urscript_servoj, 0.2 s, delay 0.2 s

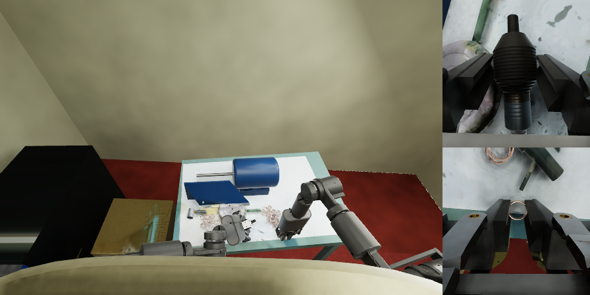R joints -70 87 71 -67 9 85 6, 461 -246 15, 1 -1 -100, 18 -98 1, 14. L joints -104 -115 165 -37 23 41 -18, 500 -82 27, 46 -33 -83, -87 -34 -35, 41. Torso joints 433. Base. Camera 115 -2 894, 69 3 -72, 3 -100 -1
servoj([-1.2269, 1.5157, 1.2442, -1.1769, 0.1520, 1.4856, 0.0960]) # right
rq_move(210) # right
servoj([-1.8176, -2.0087, 2.8734, -0.6442, 0.4056, 0.7074, -0.3179]) # left
rq_move(119) # left
set_torso([0.433])
set_base([0.000, 0.000, 0.0000])

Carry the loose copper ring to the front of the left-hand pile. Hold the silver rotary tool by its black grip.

servoj([-1.2368, 1.4982, 1.2392, -1.2715, 0.1816, 1.5574, 0.0931]) # right
rq_move(255) # right
servoj([-1.8176, -2.0087, 2.8743, -0.6442, 0.4051, 0.7073, -0.3184]) # left
rq_move(141) # left
set_base([0.000, 0.000, 0.0007])
